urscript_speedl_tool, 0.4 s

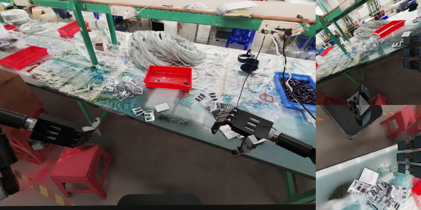R 331 634 364, 5 100 -4, 17 -5 -98, 102, tips -111 -44 143, -150 -161 136, -124 -181 136, -99 -201 128. L -424 570 422, -31 35 89, 95 5 31, 114, tips -111 41 144, -161 174 130, -136 197 129, -109 215 122. Base. Camera 768, -1 72 69, 100 1 0

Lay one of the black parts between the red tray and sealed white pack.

speedl(in_tool([0.000, 0.000, 0.000, 0.00, 0.00, 0.00]), a=5) # right
rq_move(29) # right
set_thumb([0.000, 0.000, 0.000]) # right
set_index([0.000, 0.000, 0.000]) # right
set_middle([0.000, 0.000, 0.000]) # right
set_ring([0.000, 0.000, 0.000]) # right
speedl(in_tool([0.000, 0.000, 0.000, 0.00, 0.00, 0.00]), a=5) # left
rq_move(0) # left
set_thumb([0.000, 0.000, 0.000]) # left
set_index([0.000, 0.000, 0.000]) # left
set_middle([0.000, 0.000, 0.000]) # left
set_ring([0.000, 0.000, 0.000]) # left
set_base([0.050, -0.003, 0.035])
